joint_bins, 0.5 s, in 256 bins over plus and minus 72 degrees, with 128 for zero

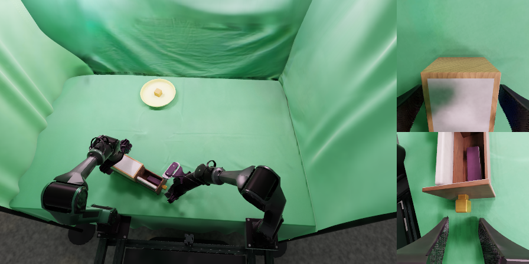R joints 57 104 -48 76 23 -71, 125 71 33, -10 61 -79, 84 -38 -39, 39. L joints -5 83 -41 11 51 -79, 234 314 44, 3 9 -100, 90 -43 -1, 99. Camera -129 -48 1019, 48 2 -88, 7 -100 1

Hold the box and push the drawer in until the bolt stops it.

128 128 128 128 128 128 101 128 128 128 128 127 128 255
